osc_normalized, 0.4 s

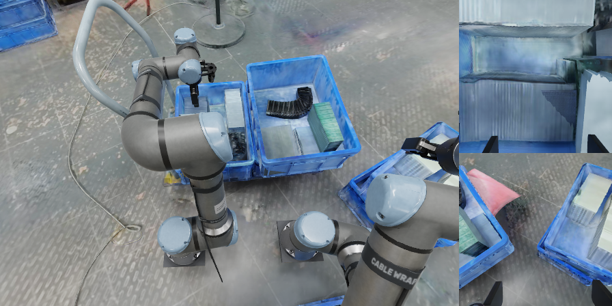R 93 -431 728, 43 -25 -87, -51 -86 0, 88. L 591 177 394, -4 0 -100, -100 -6 4, 87. Camera -168 46 1261, 48 -1 -88, -4 -100 -1

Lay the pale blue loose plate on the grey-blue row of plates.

[0.000, 0.000, 0.000, 0.000, 0.000, 0.000, -1.00, -0.288, -0.106, 0.472, 0.003, -0.101, 0.002, -0.99]
